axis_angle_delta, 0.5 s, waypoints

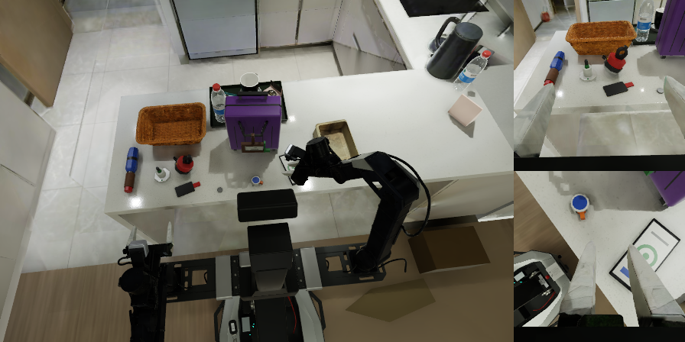R 330 -113 142, 45 54 -72, 81 -58 7, 28. L 125 335 231, 100 -1 -8, -1 -100 1, 99. Camera -141 27 1065, 46 -3 -89, -10 -100 -2

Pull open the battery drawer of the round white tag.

right position: 0.6 6.7 -10.0; rotation: -0.27 0.50 0.83 12.3; gripper: 2.8
